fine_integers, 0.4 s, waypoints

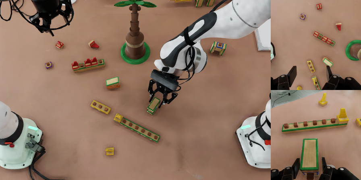R 134 -81 39, -58 40 -71, 57 82 0, 50. L 280 271 404, 0 0 -100, 68 -74 0, 65. Camera -236 -6 1048, 40 2 -92, 0 -100 -2
13391,-8081,3919,-7067,-22717,-2895,4983,28006,27147,40379,29270,11407,-43,6471

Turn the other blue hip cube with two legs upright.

13329,-8152,4148,-7069,-22716,-2896,13,27987,27158,40366,29278,11397,-72,6457
